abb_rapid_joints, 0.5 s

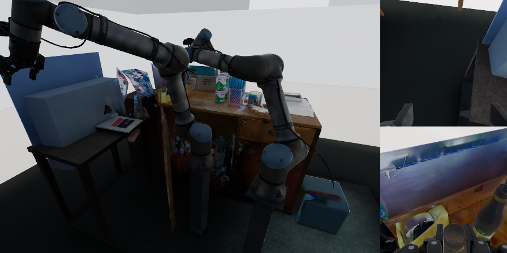R joints -18 -120 -55 -47 91 0, 399 591 999, 24 73 -64, 95 -32 -1, 28. L joints 68 -105 -55 -86 72 40, -538 649 1045, -23 46 -86, 92 40 -3, 88. Camera -753 -248 1201, 74 50 -45, 56 -83 0
T_ROB_R: MoveAbsJ [-18.3,-119.5,-54.9,-47.1,90.8,0.1], vmax, fine, tool0;
T_ROB_R: g_MoveTo 27.8;
T_ROB_L: MoveAbsJ [68.0,-105.0,-55.0,-86.2,71.7,40.1], vmax, fine, tool0;
T_ROB_L: g_MoveTo 87.6;

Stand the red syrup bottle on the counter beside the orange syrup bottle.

T_ROB_R: MoveAbsJ [-20.1,-126.2,-48.9,-46.5,91.4,-0.4], vmax, fine, tool0;
T_ROB_R: g_MoveTo 0.2;
